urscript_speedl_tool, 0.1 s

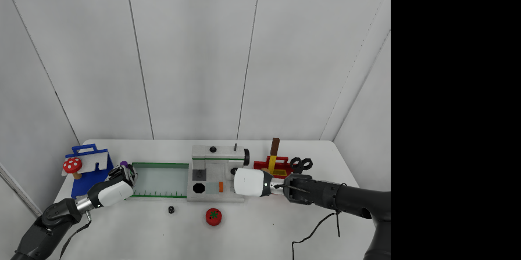R 167 756 505, 2 97 25, -100 1 4, 30, tips -60 126 174, -54 180 166, -41 122 106, -59 127 97, -85 124 93. L -246 643 521, -6 2 100, 100 0 6, 23, tips -6 131 184, -6 174 180, 5 124 115, 24 130 113, 45 130 116. Camera 828, -1 67 74, 100 1 0

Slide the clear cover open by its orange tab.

speedl(in_tool([0.000, 0.000, 0.000, 0.00, 0.00, 0.00]), a=5) # right
rq_move(159) # right
set_thumb([0.000, 0.000, 0.000]) # right
set_index([0.000, 0.000, 0.000]) # right
set_middle([0.000, 0.000, 0.000]) # right
set_ring([0.000, 0.000, 0.000]) # right
set_little([0.000, 0.000, 0.000]) # right
speedl(in_tool([0.011, -0.106, 0.003, 0.16, 0.05, -0.05]), a=5) # left
rq_move(255) # left
set_thumb([0.000, 0.000, 0.000]) # left
set_index([0.000, 0.000, 0.000]) # left
set_middle([0.000, 0.000, 0.000]) # left
set_ring([0.000, 0.000, 0.000]) # left
set_little([0.000, 0.000, 0.000]) # left
